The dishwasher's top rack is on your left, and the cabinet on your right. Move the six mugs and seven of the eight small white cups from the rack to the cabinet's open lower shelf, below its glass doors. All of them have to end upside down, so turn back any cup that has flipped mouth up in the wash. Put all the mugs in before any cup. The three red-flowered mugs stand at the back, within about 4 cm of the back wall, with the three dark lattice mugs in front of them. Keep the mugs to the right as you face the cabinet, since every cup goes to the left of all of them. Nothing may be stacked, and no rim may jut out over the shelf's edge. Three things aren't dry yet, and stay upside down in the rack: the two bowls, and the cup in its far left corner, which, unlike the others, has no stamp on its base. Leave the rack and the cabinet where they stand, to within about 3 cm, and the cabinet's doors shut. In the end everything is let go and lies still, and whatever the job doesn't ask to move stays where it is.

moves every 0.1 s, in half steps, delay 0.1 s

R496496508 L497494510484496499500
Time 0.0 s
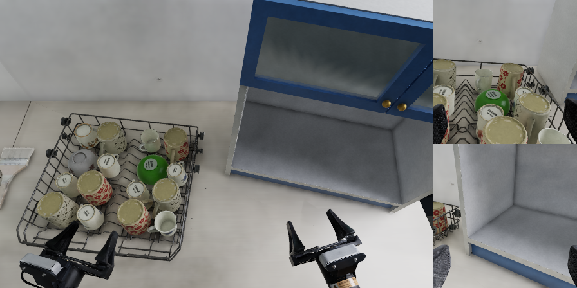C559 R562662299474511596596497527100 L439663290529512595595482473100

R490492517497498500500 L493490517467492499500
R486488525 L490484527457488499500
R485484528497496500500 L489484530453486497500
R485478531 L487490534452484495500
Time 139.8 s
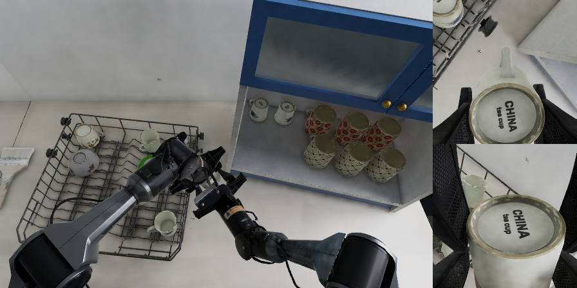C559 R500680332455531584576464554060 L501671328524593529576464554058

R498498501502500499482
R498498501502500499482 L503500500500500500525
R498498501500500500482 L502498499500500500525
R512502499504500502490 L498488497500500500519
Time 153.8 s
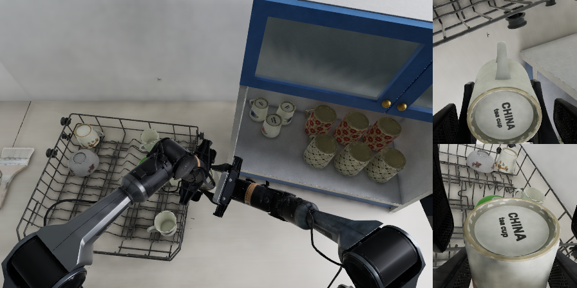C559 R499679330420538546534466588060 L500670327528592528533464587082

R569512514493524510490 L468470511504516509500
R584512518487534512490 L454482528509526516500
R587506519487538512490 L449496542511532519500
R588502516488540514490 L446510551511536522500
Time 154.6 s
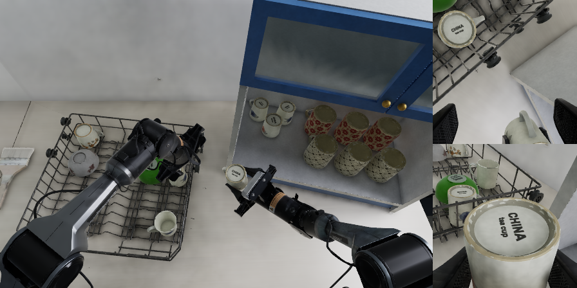C559 R524685334436538567567484573060 L488667340524592532563460567082

R580496539493542517490 L443530554509540526500
R567484555500538517490 L443530554510538525500
R554482565504536516490 L439530552509538526500
R544484574507532517490 L440530553508538524500
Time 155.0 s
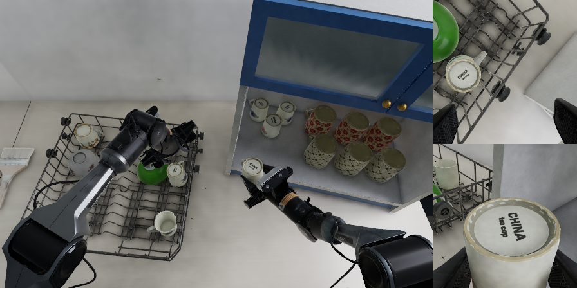C559 R534684341448535578582492557060 L479670348520592533580465549082

R541484581508530514490 L441530555509536523500
R540492582508528511490 L439530552508536524500
R537498582507526510490 L437530550508536524500
R530508582506524508490 L437530550506536523500
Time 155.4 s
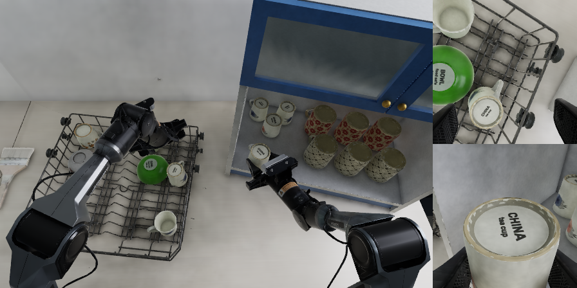C559 R539684354459529586590497544060 L471673356516593534592473530082

R525510583505520506490 L436532548506536523500
R508508580505514504490 L436532548506536523500
R494506581504508502490 L436534548506536523500
R487506574 L443534544504532522500
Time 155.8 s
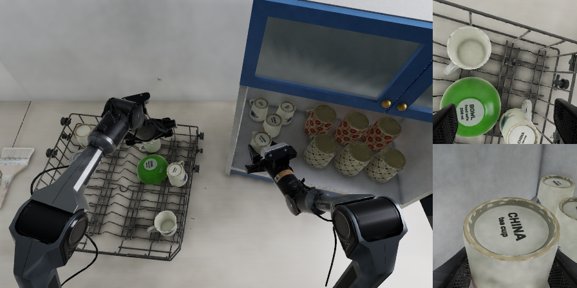C559 R541687367466526590594500535060 L461677364512593535598483511082

R483510562 L450534536501528519500
R482512547 L458532530501522514500
R489510530 L471524518499514508500
R497514512498500497490 L482524516499508506500
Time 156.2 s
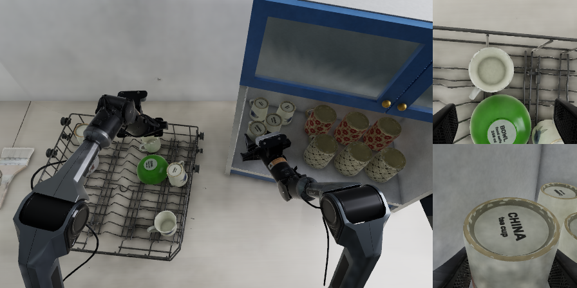C559 R539689376467526591594500535060 L455681369510593535600491497082

R500520503496500498490 L491524514498504504500
R500522500 L493526515
R500518500496500498490 L492526513497504502500
R501514502 L491526511495504504500
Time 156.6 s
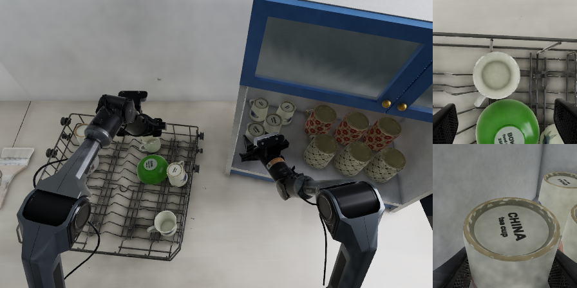C559 R539693376467529590594500535060 L454684371509594534600492495082

R501510502498500497490 L491524511
R500512500 L491524509
R501508502 L491522504
R501504502 L490518503
